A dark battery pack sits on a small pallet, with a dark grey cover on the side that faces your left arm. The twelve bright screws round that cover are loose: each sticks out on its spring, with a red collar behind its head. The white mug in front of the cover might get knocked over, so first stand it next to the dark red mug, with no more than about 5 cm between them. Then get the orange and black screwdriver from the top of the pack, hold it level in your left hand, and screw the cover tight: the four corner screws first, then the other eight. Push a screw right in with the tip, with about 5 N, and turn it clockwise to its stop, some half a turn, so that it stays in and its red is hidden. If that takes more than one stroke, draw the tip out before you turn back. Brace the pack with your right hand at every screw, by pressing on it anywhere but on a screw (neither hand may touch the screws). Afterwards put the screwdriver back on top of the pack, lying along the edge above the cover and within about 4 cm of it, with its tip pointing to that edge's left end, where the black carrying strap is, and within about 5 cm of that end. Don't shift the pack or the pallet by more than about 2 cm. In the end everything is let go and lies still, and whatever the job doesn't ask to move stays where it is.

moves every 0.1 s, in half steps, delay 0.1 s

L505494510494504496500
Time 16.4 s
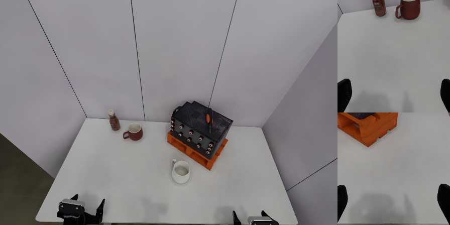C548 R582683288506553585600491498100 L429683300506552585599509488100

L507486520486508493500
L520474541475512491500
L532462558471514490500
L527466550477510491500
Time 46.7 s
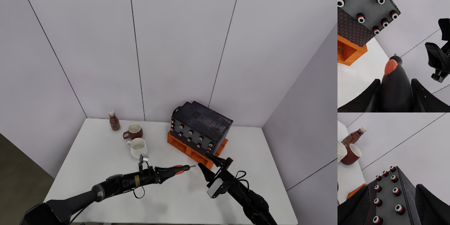C548 R540651331438501578546419537047 L510673325596507528522420445032

R541448576493532518495 L478482535477478485490
R543452576491534521495 L474484540475476483490
R538460568491530519500 L476488535477478485490
R538466570487530519495 L472490540475476485490
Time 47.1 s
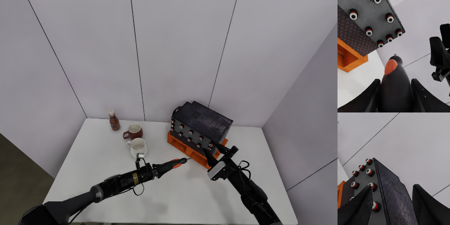C548 R546643344453499588561427531041 L506670331592502540519411460032

R540468574481532519495 L470490542473474484490
R534476560485526515500 L474494536479480487490
R536482560481526517494 L470494538477478485490
R536488566477528519495 L466492542473476482490
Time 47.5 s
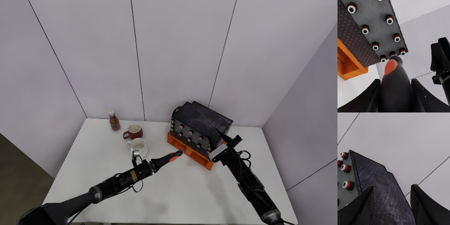C548 R551640352465503594571435528036 L503668336587500549515405472032

R538494574469530522492 L459492547469472478490
R536502574465530524495 L455492549466470476490
R532512568463528524492 L453494549466470474490
R528518564461526524494 L453496547466472474490
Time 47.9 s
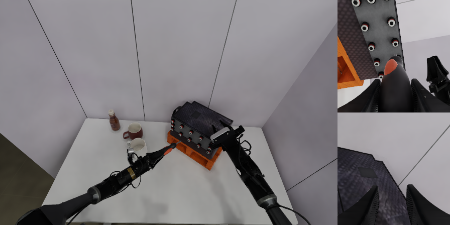C548 R557639364480516597583450525027 L497667343578498562505401491032

R522526561459522522492 L453498547468472474490
R517530557457518525495 L453500547468472474490
R513536553455512523492 L473498554473478478490
R511540551455510523494 L492496563479482481490
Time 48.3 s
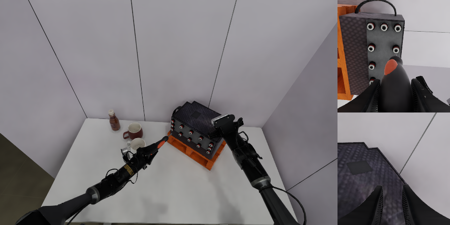C548 R560644374487538592592470525016 L489667352567499575488401510032

R509544548453504521492 L503494548487490489490
R507544546453502523495 L504498528494494496490
R508542540457496521494 L501500512
R508538534463494518500 L502500508
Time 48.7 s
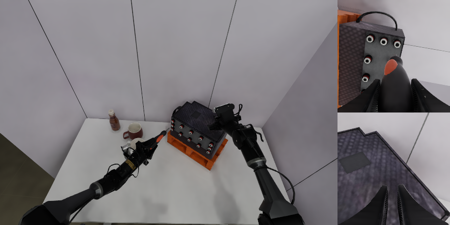C548 R561650381484556582595487528006 L489666356564500577483402514032

R508532526471492516500 L504498506
R505528518481492511496 L504498506
R503524510488494507500 L502500504
R502520506492494504500
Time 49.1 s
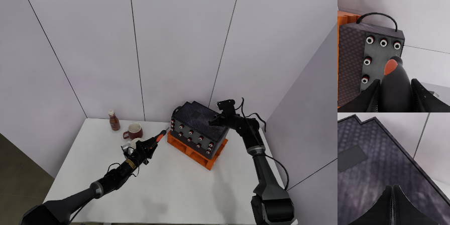C548 R562656385477565573595499531000 L490666357564500577484402514032

R502516506496496502500
R504516506496496502500
R504516506
R504518506496496502500
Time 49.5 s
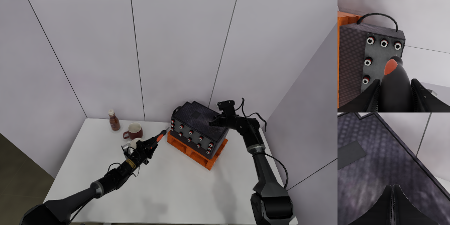C548 R562657385476566571595500532000 L490666357564500577484402513032

R502516506
R502510504
R502506502
R502504502
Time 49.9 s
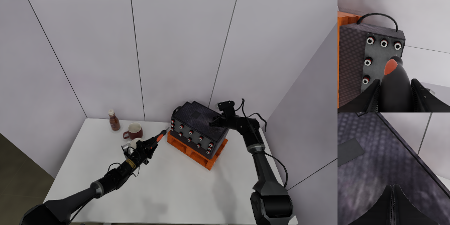C548 R562659385474566570594502533000 L490666357564500577484402513032

R502504502
R502504502
R502504502
hold
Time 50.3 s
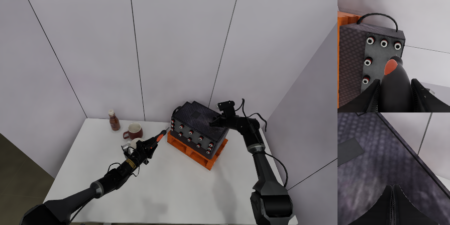C548 R563659386474566570594502533000 L490666357564500577484402513032

hold
hold
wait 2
R500500500 L499500516502498498490
R500502500 L498500528506498496490
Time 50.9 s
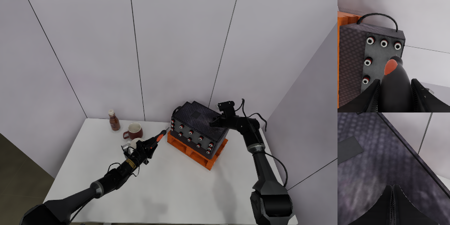C548 R563660386474567570594502534000 L490667357563501577485402514032

R500504500 L498498534508498496490
R500510500 L506490526506500494490
R500514500 L513486517502500494490
R500510502 L513486509502500494490
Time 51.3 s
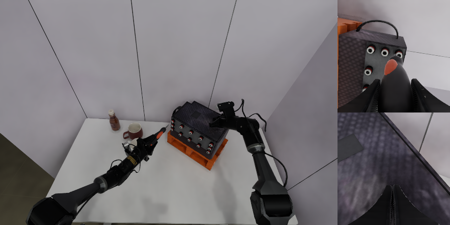C548 R563661385474567569594502534000 L490668363562499578484402512032

R500508502 L512490507
R502514500 L512494507498500496490
R502520500 L510494503
R502526500 L508494500
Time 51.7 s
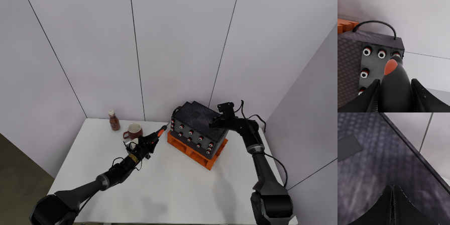C548 R563661386474566571594502534000 L491667364562498579483402511032

R502524498 L504498498
R502524498 L504498498
R502524498494502498500 L504498498
R500524498494500498500 L504498498
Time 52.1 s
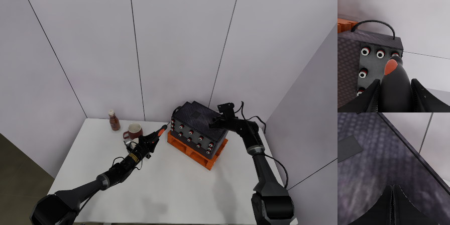C548 R562661386473564572594501534000 L491667364562498579483402511032

R502524498494500498500 L504498498
R500524498494500498500
R500524498494500498500
R500522498494500498500
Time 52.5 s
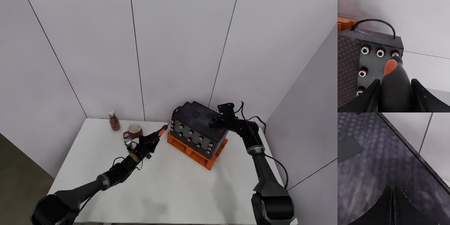C548 R563661386474564572594501533000 L492666364562498578482402512032

R500520498494500498500
R500520498494500498500
R500520498494500498500 L504500502
R500522498494500498500 L510500503500502498490
R500520498494500498500 L512500505
R500520498494500498500 L510500507
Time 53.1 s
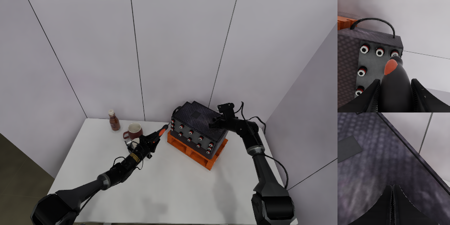C548 R563661386474564572594501533000 L493666365562498578481403513032

R500520498494500498500 L506500506
R500520498494500498500 L504500502
R500520498494500498500
R502520498494500498500
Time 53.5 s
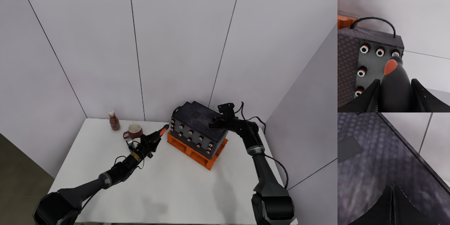C548 R563661386474564572594502533000 L493666365562498578481403513032

R502520498494500498500
R502520498494500498500
R500520498494500498500
R500520498494500498500
R500520498494500498500
R500520498494500498500 L504498498
R500520498494500498500 L504498498
R502520498494500498500 L504498498
R502520498494500498500 L504500498
R502520498494500496500 L504500498500502500490
R500520498494500496500 L504500502
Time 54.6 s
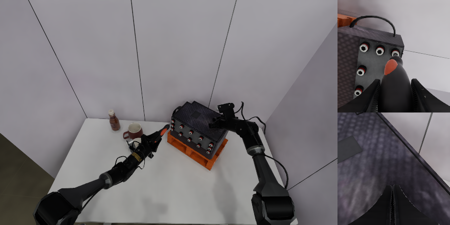C548 R563661386474564572594502533000 L494666365562498578480403513032

R500520498494500498500 L504500506
R502520498494500498500 L504500508500500500490
R502520498494500498500 L504500508
R502520498494500498500 L502500504
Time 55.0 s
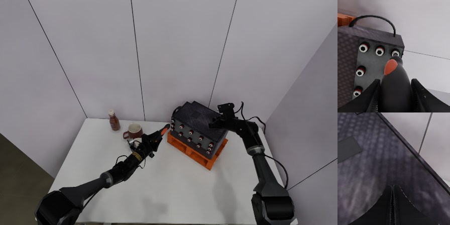C548 R563661386474564572594501533000 L495666366562498578480403513032

R500520498494498498500
R500520498494498498500
R500520498494498498500
R500520496494500498500
R500520496494500498500
R500520498494500498500
R500520498494498498500
R500520498494498498500
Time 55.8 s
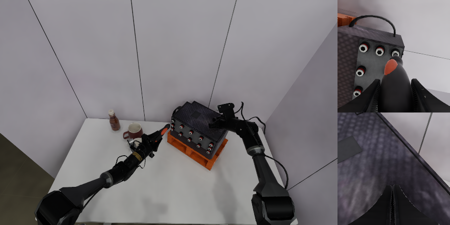C548 R563661386474564573594501533000 L495666366562498578480403513032

R500520498494498498500 L494500494
R500520498494500498500 L487500485
R500520498494500498500 L479502479
R500520498494500498500 L471504478504500504490
R500520498494498498500 L469504482506498504490
R500520498494498498500 L473502486506498504490
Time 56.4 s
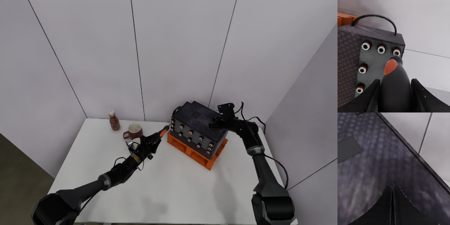C548 R563661386474564573594501533000 L493667363563498578481403513032

R500520498494498498500 L484496495
R500520498494500498500 L494494502502500502490
R500520496494500498500 L498494504
R500520496494500498500 L500492508
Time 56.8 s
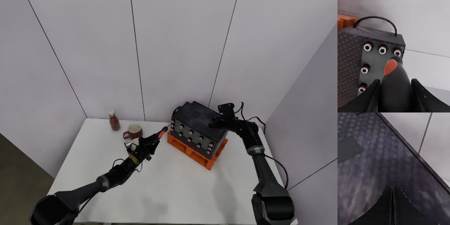C548 R563661386474564573594501533000 L492667362563497578481402512032

R500520498494498498500 L503496512498498500490
R500520498494498498500 L503500510
R500520498494498498500 L498506506
R500520498492498498500 L496506502
